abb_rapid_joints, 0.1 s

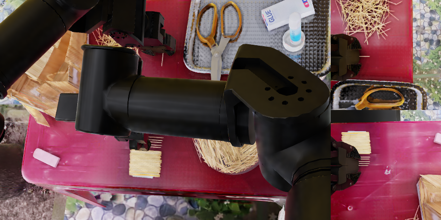R joints -64 -3 91 -85 -46 75 13, 337 96 19, 1 16 -99, 100 -4 0, 0. L joints -68 5 -80 -31 116 53 44, 536 78 15, 12 0 -99, -2 -100 0, 0. Camera 151 -197 875, 26 27 -93, 8 -96 -26
T_ROB_R: MoveAbsJ [-63.6,-2.8,90.9,-85.1,-45.9,75.2,12.8], vmax, fine, tool0;
T_ROB_R: g_MoveTo 0.3;
T_ROB_L: MoveAbsJ [-68.1,5.4,-79.8,-31.4,115.7,52.8,43.6], vmax, fine, tool0;
T_ROB_L: g_MoveTo 0.1;

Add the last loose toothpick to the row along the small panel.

T_ROB_R: MoveAbsJ [-63.7,-2.5,91.0,-84.8,-45.9,75.2,12.9], vmax, fine, tool0;
T_ROB_R: g_MoveTo 0.0;
T_ROB_L: g_MoveTo 0.0;
